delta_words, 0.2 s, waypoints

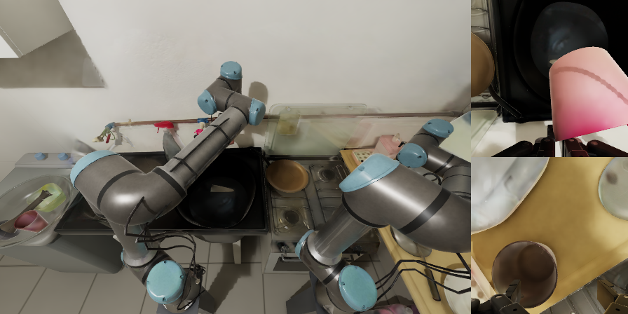R 710 751 534, 8 99 8, -56 11 -82, 87. L -27 596 717, -2 98 21, -100 -3 3, 9. Camera 970, -2 75 66, 100 2 0

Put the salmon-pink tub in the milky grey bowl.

R open 1 L left 5 up 87 near 25 tipaway 4 ccw 2 tipright 4 close 9
